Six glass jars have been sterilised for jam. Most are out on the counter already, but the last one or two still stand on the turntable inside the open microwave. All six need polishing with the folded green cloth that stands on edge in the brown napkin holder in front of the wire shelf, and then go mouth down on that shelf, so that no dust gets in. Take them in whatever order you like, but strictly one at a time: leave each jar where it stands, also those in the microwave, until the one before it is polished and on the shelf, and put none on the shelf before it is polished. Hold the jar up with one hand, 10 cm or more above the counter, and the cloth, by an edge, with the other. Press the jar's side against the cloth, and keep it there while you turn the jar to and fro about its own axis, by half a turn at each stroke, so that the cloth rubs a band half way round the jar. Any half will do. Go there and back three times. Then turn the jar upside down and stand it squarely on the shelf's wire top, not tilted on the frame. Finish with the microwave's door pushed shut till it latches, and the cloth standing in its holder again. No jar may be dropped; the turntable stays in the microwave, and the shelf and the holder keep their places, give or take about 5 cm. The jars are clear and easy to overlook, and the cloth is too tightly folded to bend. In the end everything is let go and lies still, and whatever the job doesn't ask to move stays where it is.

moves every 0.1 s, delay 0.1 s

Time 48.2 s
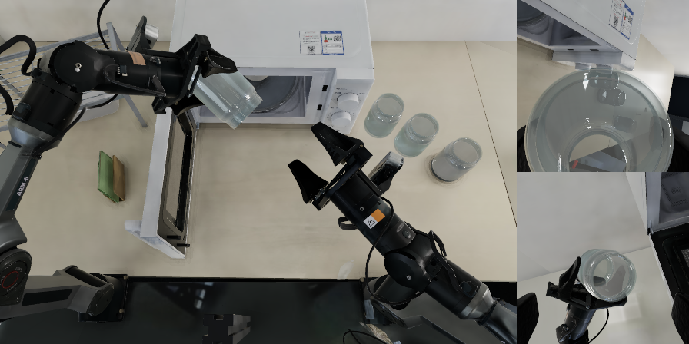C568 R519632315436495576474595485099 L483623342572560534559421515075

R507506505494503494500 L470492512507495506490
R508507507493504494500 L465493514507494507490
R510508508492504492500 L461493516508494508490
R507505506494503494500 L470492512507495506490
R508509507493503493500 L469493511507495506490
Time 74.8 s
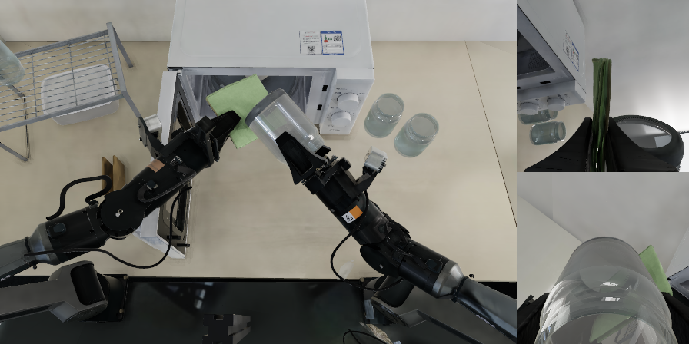C568 R512624317435473570517585549075 L490627325566514574528404493008

R497502498458481544490
R497501498463483538490
R497502498489494511490
R497502498511503487490
R497501498533512465490
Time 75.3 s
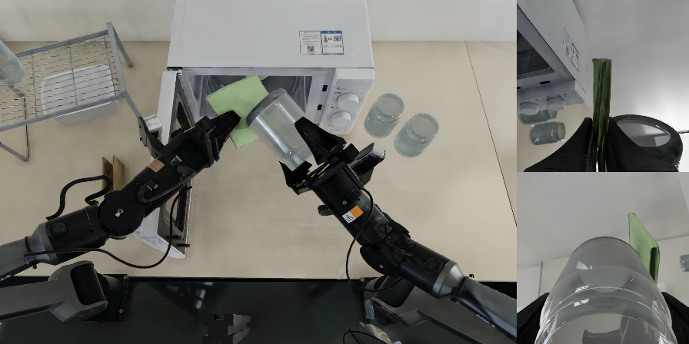C568 R512625317435472571464593503075 L490626325566514574527404493008

R498502499545517453490
R499502500550520447490
R500502500552521446490
R501502501552522446490
R501502501552522446490
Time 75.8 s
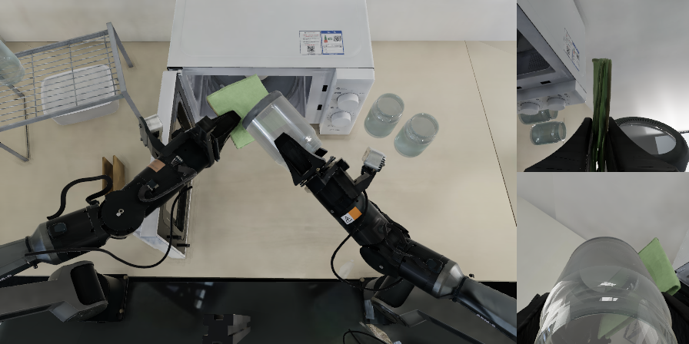C568 R511624316433473569527578557075 L491627325566514574528404493008

R501502502553522446490
R501503502552522446490
R502502502552522446490
R502503502552523446490
R502503503552523446490
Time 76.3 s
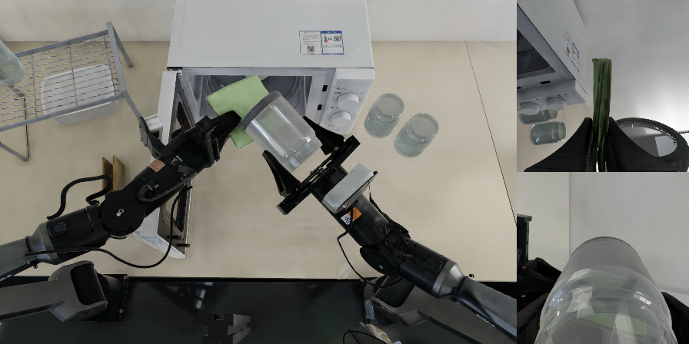C568 R510623315432474569573489568075 L491627325566514574528404493008

R502502503552522446490
R502503503551522447490
R502503503551522447490
R502502502547520452490
R503502503541518457490
